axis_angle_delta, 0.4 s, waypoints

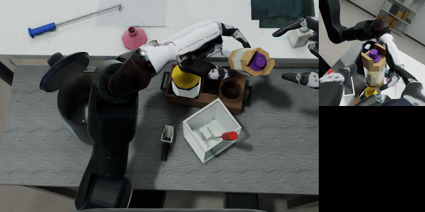R 410 -138 295, -15 95 -29, 87 27 42, 56, tips -1 92 169, -5 166 181, -10 98 117, -31 99 119, -48 100 120. L 443 -80 209, -31 -80 -51, 82 -50 29, 41, tips -8 106 159, -6 171 167, 8 110 110, 33 113 109, 41 115 111. Camera 148 -3 849, 31 9 -95, 5 -100 -8

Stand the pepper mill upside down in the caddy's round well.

right position: 0.0 0.0 0.0; gripper: 6.3; thumb: 0.0 0.0 0.0; index: 0.0 0.0 0.0
left position: -0.5 0.1 0.4; rotation: -1.00 0.07 -0.05 2.1; gripper: 0.0; thumb: 0.0 -0.1 0.0; index: 0.0 0.0 0.0; middle: 0.0 0.0 0.0
